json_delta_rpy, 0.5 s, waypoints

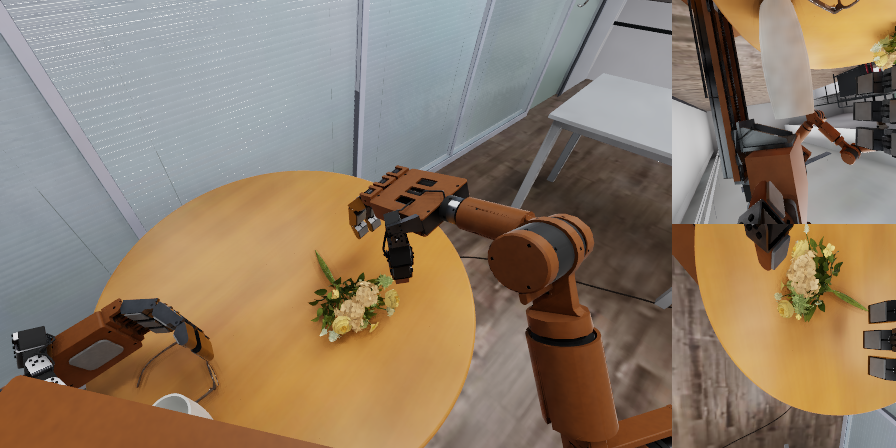R 503 -26 232, -28 -31 -91, -96 10 27, 114, tips -127 -32 146, -227 -162 107, -203 -194 109, -176 -220 93. L 174 378 230, -75 -66 5, 50 -62 -60, 115, tips -131 42 141, -209 171 110, -183 201 109, -153 225 98. Base. Head 11 46. Camera 83 12 738, 69 15 -71, 19 -98 -2

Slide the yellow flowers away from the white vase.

{"done": true}
